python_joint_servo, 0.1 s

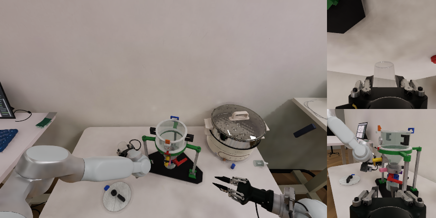R joints -59 7 -17 101 58 30 -32, 394 -214 200, 48 84 -26, 87 -50 0, 28. L joints -5 -70 86 -69 62 34 69, 655 254 59, 70 50 -51, -58 81 0, 49. Camera 100 -9 833, 76 2 -65, 2 -100 -1
right.servo_j([-1.035, 0.128, -0.302, 1.762, 1.021, 0.521, -0.553])
right.gripper.move(0.028)
left.servo_j([-0.087, -1.214, 1.502, -1.198, 1.087, 0.588, 1.209])
left.gripper.move(0.049)

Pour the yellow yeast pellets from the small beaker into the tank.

right.gripper.move(0.029)
left.servo_j([-0.086, -1.221, 1.501, -1.187, 1.088, 0.588, 1.213])
left.gripper.move(0.007)
